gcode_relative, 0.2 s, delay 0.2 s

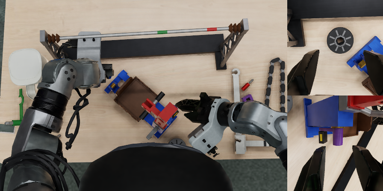R 212 -70 101, 17 67 -72, 50 57 65, 33. L 306 139 55, 27 0 -96, 2 -100 0, 59. Camera 109 20 821, 18 0 -98, 2 -100 0

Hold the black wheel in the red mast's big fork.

T1 G91 G1 X0.0 Y0.0 Z0.0 A0.0 B0.0 C0.0 S34.1
T2 G91 G1 X1.1 Y0.5 Z-6.6 A0.0 B0.0 C0.0 S60.6
